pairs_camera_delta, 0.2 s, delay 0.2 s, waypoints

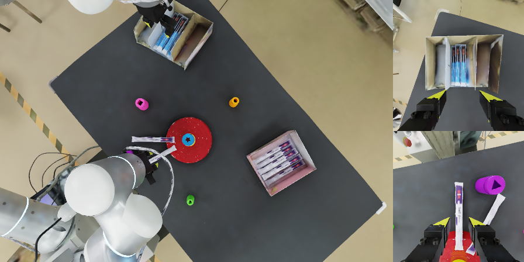R -156 103 780, 14 -2 99, -48 -87 4, 34. L -119 -329 710, 0 5 100, 86 51 -3, 59. Camera 845, 0 -5 -100

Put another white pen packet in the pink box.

R: position x=-1 y=+1 z=+2 rotation rx=-0.1 ry=+0.0 rz=-0.5 grip=+1 | L: position x=+0 y=+0 z=+0 rotation rx=+0.1 ry=-0.2 rz=-0.3 grip=+1
